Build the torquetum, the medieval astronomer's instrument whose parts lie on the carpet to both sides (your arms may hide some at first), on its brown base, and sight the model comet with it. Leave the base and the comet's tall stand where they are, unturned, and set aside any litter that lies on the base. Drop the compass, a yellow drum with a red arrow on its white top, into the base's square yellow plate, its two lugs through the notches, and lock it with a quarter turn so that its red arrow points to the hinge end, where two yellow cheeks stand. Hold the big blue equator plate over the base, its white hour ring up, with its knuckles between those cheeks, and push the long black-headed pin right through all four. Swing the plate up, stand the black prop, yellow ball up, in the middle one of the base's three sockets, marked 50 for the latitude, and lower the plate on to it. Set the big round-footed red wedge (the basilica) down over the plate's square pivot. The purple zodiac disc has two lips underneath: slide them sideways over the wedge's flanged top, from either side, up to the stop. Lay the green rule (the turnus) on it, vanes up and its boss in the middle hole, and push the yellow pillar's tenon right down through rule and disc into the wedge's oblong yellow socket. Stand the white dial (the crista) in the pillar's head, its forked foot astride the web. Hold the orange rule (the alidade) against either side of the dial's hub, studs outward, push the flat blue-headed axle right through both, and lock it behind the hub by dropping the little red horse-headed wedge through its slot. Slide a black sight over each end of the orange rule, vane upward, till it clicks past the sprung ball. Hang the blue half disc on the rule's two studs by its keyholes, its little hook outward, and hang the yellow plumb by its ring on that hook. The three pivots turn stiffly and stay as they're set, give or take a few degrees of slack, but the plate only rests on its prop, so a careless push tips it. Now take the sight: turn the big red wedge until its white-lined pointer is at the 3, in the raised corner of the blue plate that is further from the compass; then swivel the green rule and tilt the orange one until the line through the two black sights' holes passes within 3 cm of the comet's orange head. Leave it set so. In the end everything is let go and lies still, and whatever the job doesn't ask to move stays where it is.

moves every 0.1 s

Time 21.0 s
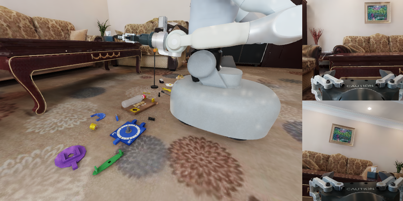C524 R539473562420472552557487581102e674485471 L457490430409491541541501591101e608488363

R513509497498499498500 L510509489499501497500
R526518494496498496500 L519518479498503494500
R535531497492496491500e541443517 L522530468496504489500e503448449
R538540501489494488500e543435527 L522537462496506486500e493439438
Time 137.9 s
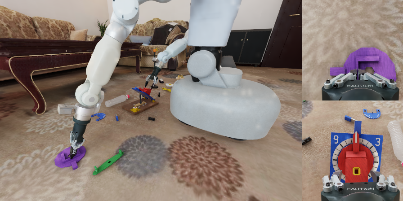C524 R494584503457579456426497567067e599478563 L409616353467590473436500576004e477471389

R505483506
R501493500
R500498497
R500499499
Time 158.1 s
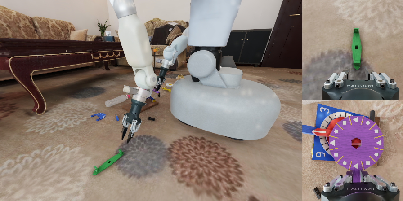C524 R510586488468594488561530573018e589480560 L468602364466587463426499567037e471450379

hold
R503501499
R503501498
R503501499
R502501499
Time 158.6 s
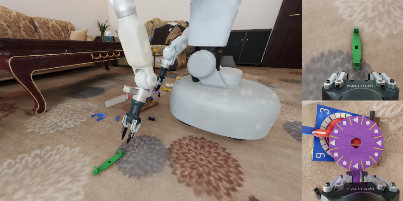C524 R510586488468594487561530573018e589480560 L468602364466587463426499567037e471450379

R502501499
R502501499
hold
hold
R500500500
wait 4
R500500500500500500514
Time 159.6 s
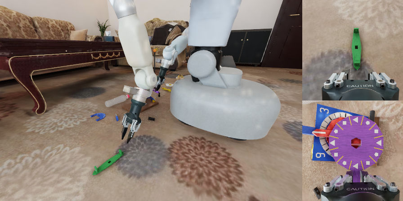C524 R510586488469594487562530573018e589480560 L468602364466587463426499567037e471450379

R500500500500500500505
hold
R498499499
R498499499
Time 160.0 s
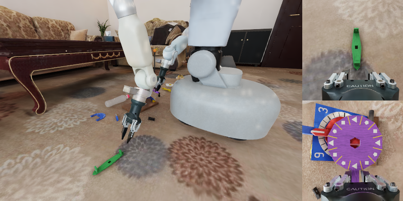C524 R511587488469594487562530573023e589480560 L468602364466587463426499567037e471450379

hold
R497499501
R494499503499500501500
R494499504
R493499507
R492499508
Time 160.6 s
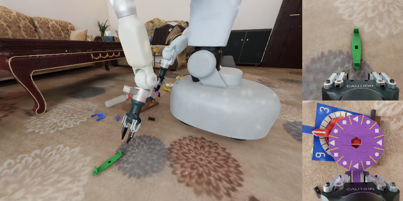C524 R510587488469594486561531573023e589480560 L468602364466587463426499567037e471450379

R491498509
R500500500500500500500
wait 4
R497499503
R495498505501501501500
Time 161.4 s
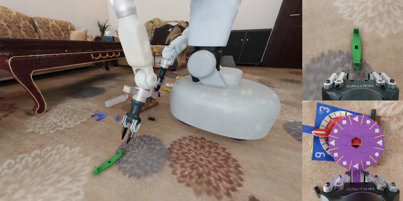C524 R510587488470594485561531573023e589480560 L468602364466587463426499567037e471450379

R495498506501502502500
R493498507
R495499506
R494499505
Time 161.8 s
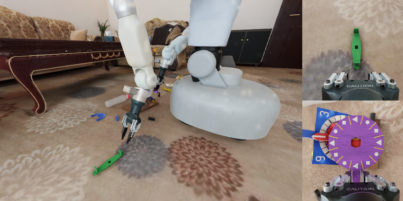C524 R508586489468594486561531573023e589480560 L468602364466587463426499567037e471450379

R493499507
R493499507
R494499505
R495499505
